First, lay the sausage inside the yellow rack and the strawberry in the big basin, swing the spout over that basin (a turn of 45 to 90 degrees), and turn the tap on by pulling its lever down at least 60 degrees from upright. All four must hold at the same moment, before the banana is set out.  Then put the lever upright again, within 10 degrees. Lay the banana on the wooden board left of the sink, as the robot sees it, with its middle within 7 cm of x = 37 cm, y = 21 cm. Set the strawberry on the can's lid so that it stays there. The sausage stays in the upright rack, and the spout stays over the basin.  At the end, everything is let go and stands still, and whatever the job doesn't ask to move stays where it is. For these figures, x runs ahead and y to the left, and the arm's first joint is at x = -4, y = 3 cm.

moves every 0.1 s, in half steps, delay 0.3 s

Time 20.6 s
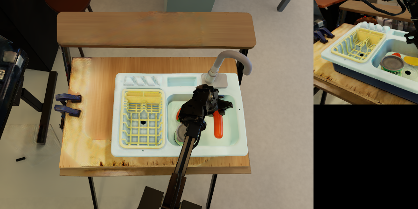C570 R550666302544590507410544499018

R418498483493524512490
R428498482493520510490
R427498483493518510490
R421494482494526511490
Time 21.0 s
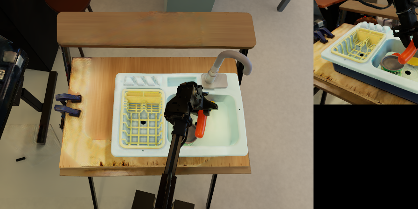C570 R539665302540592503409539516018

R429494484493520510490
R426496485493518510490
R421500482493524510490
R430500483491518509490
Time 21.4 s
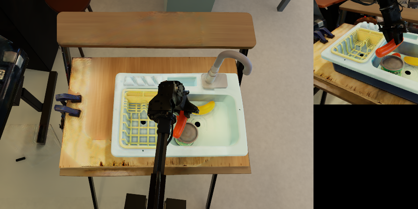C570 R526665301534594498411533531018

R429500484491518509490
R423500483493526510490
R436500484491518509490
R454524484492514507490
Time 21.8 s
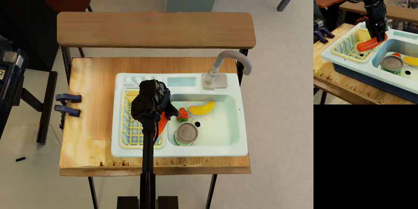C570 R513666300528596494415528545018

R467544485492518507490
R475550487492516507490
R483548489492506502490
R491542495
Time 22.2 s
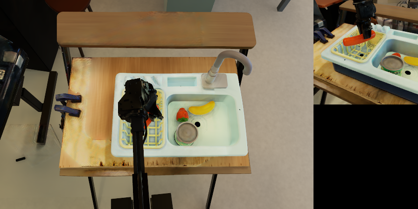C570 R503667299522597491422523559018

R494534494
R494528494
R496524495
R496518495
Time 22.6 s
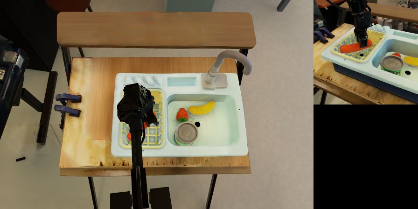C570 R501674298520597487425524562018

R496518495
R497518496
R496520495
R496518495
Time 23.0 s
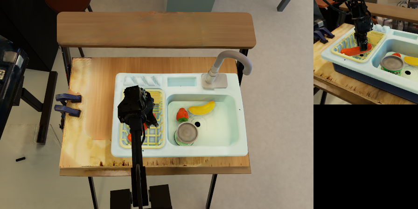C570 R501678298520597486425524562018

R496512495
R496508495
R496506495
R496506495
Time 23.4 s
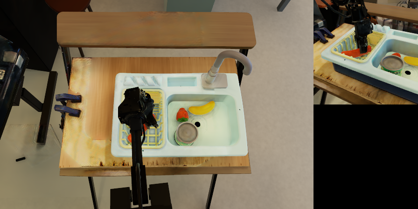C570 R501680298520597486425524562018

R496506495
R496506495
R496504498
hold
hold
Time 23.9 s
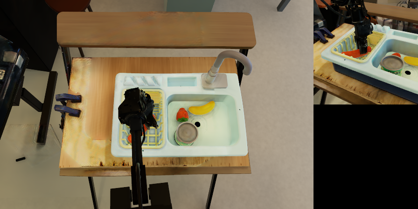C570 R501680298520597486425524561018

hold
hold
R500500500500500500524
R500500500500500500524
R500500500500500500519
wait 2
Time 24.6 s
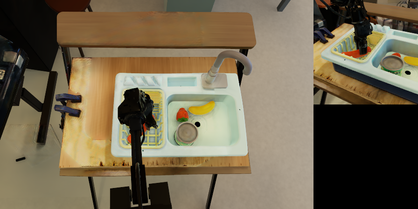C570 R500681298520597485425524561031

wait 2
R493460505
R484420512502500501500
R501404514510506507500
R526408507515510510500
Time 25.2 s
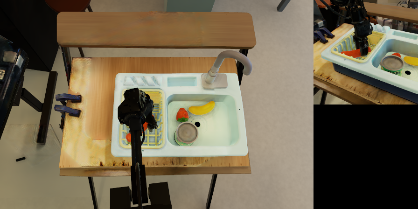C570 R500681298520597486425524561041

R551420502521514511500
R572436500525520513500
R559458500518516509500
R564470500518516509500
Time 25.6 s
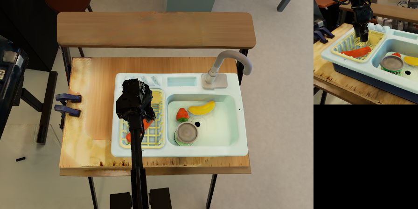C570 R500668302514599495425514564041

R571478507523514512500
R569480503520514509500
R576480502521516507500
R577478505524516511500
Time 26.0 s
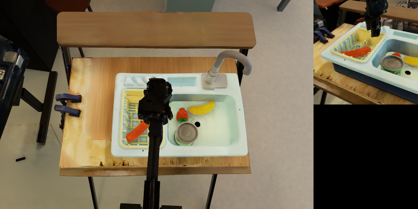C570 R510661302504600505430499572041

R570480501520516509500
R574482501520516509500
R579480506524516511500
R572482505521516507500
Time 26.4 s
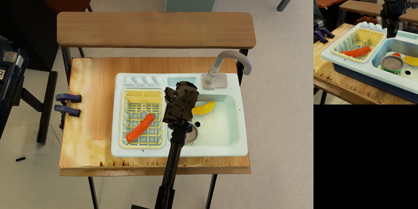C570 R522659304497598519437483576041

R578482503521518507500
R581478505524516511500
R575478504523516508500
R580486502521518507500
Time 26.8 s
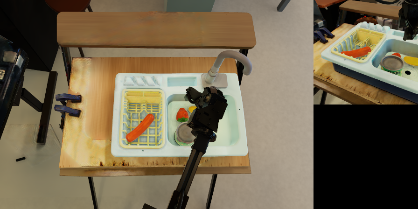C570 R533656305491594533446468578041

R581484505522516510500
R573486503519514508500
R577488501519516508500
R582484503524516511500
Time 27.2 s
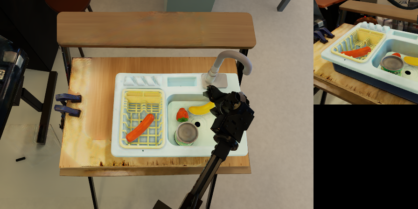C570 R545652307487586549456451575041

R574486501521514507500
R578490503519516508500
R580486511524518511500
R561490505519512508500
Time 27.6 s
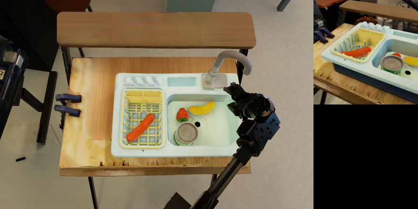C570 R557649309485577562466437570041

R551498519519514510500
R543492534525518513500
R531496526516512509500
R512502525511508506500
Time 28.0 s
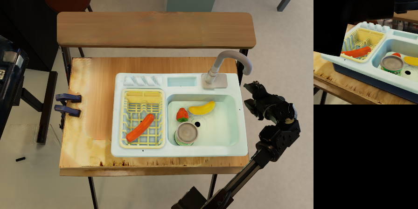C570 R569647311486566574478425563041

R504498530512508504500
R499496531510506503500
R496496528510502503500
R494496524508502502500
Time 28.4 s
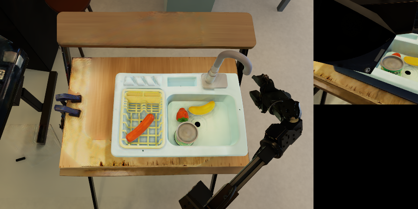C570 R573647317488556582488417555041

R498496517506502501500
R499494515506502501500
R500496516506502501500
R499496518506502501500
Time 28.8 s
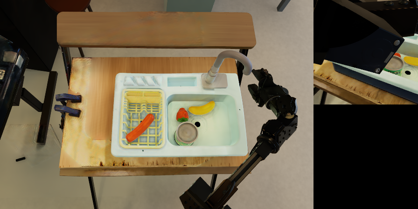C570 R573647322489551585492414550041

R498496517504502500500
R499496511
R500494504
R501494503
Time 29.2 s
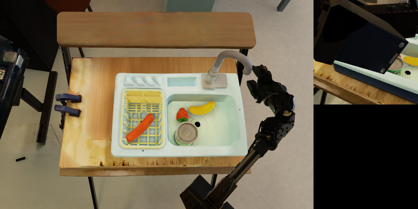C570 R573647324489548587494412548041

R504494502
R504492502
R502494501
R502496501
hold
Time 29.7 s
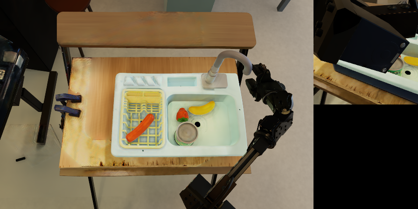C570 R572647325489547587495412547041

hold
hold
hold
R488498493
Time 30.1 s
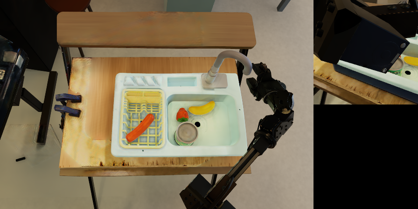C570 R572646326489547588494412547041

R474498488
R468498478
R466486470
R456484467
R450484471
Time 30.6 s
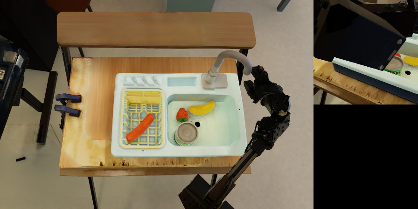C570 R571649324490548587497412548041

R456484481
R460486490
R461490493
R463492494
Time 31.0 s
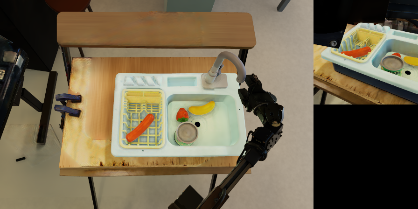C570 R566648318491548587497412548041

R465494497
R470494497
R471496498
R471496498
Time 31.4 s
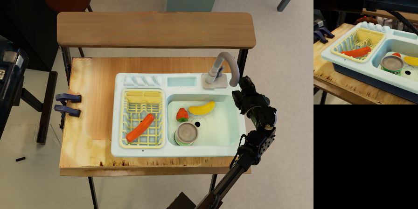C570 R561648316491548588497412547041

R470496497
R476494498
R482494499
R488496501
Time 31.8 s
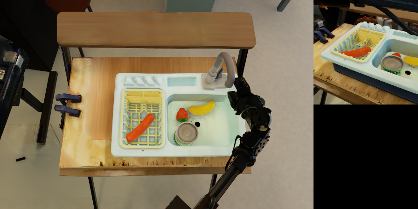C570 R558648316491547588497412547041

R489496499
R489498499
R489496499
R491496500
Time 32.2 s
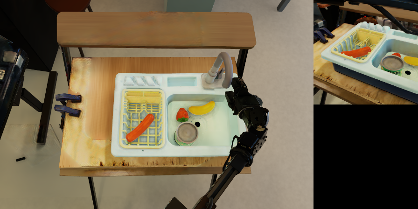C570 R557647316491547588496412547041

R495498502
R496500500
hold
hold
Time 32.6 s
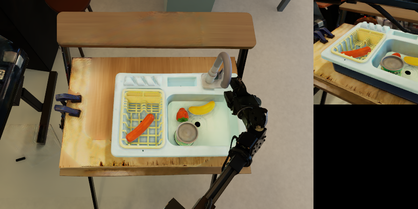C570 R556647316490547588496412547041

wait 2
R511510513488498498500
R522522526472496496500
R515530540469492495500
R504548543465492497500
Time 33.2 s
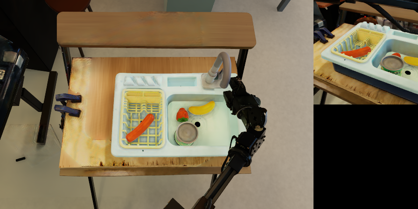C570 R556647316490548587496412548041

R491554538465490502500
R486548534471490503500
R490540522478492502500
R497536514486494501500
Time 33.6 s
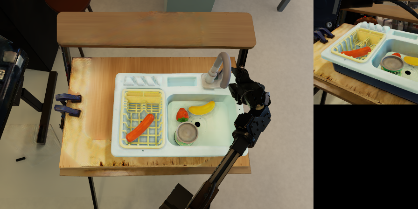C570 R559648324495562578491422562041

R497532510491496504500
R498530508492498502500
R499526506492498502500
R503522504495498502500
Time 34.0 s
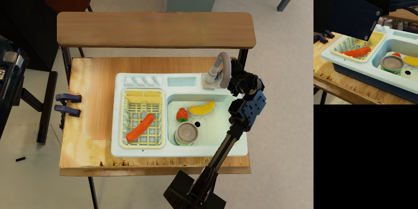C570 R558653330493568573489427567041

R503520504
R504522505495500502500
R503520506
R504518502
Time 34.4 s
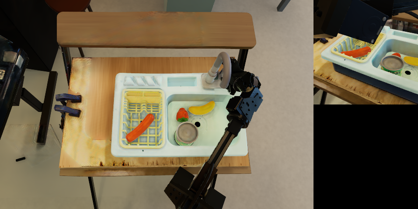C570 R557656331492569572489428568041

R505514498
R506512497
R506512497
R507510495
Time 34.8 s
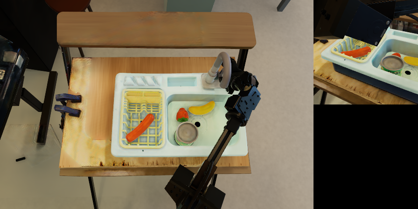C570 R556658333491570571489428569041

R507510495
R506508497
R505504498
R504502497
hold
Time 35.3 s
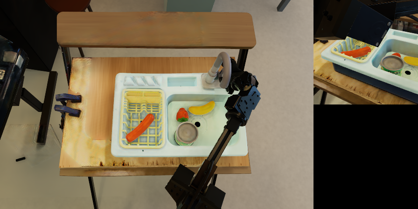C570 R556658333491570571489429569041

hold
R502498483
R501496469
R499500461504500502500
R503500456509502500500
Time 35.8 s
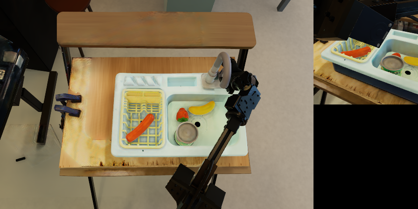C570 R557659333491570571489429569041

R503508456510504503500
R506512464512506499500
R508518473514508499500
R511522479513508500500
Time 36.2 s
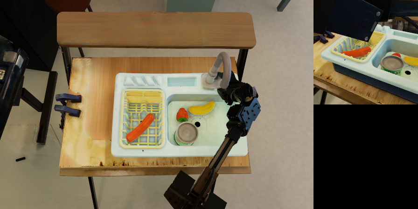C570 R555663325486572568488430571042

R512516486509508500500
R510504503508510498500
R505494516510510499500
R501492519510508499500
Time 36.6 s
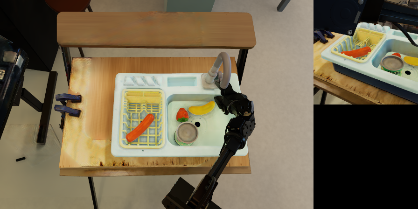C570 R554667321484566573489425565042

R502496517508506498500
R503492520508506498500
R503490520507506499500
R503490520508508498500
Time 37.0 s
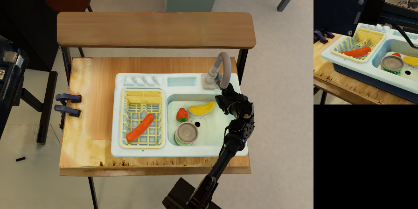C570 R555667322487563577491422562042

R503492520508508498500
R504496514505506498500
R505498507503506499500
R509498505503506499500
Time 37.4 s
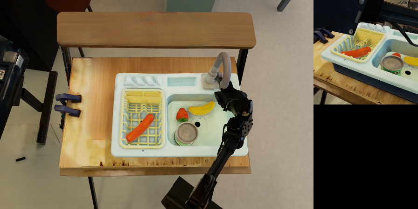C570 R554665324488560579491420559042

R508494507504506497500
R506496506504506497500
R506496506504506497500
R504498505
hold
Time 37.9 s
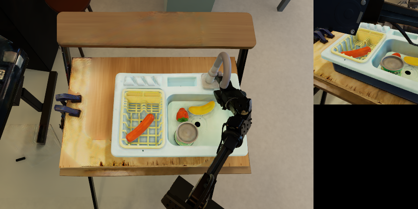C570 R554665325488559579492420559042

hold
hold
hold
R500484496504496502500
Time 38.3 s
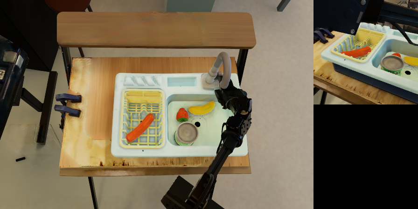C570 R555665325490559580492419558042

R500468491506494501500
R502458496508494502500
R503452504510496503500
R497456510510494503500
